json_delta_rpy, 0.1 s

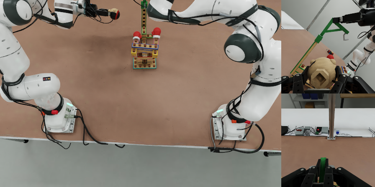R 598 21 386, 70 5 -72, 6 -100 -1, 15. L 545 200 256, -7 -99 -8, -76 0 65, 66. Camera -307 -3 1138, 36 2 -93, 5 -100 -1

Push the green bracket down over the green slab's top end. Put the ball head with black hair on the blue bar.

{"right": {"position": {"x": -2.1, "y": -0.2, "z": -0.2}, "rotation": {"roll": 0.0, "pitch": -1.1, "yaw": -0.3}, "grip": 0.00}, "left": {"grip": 0.28}}
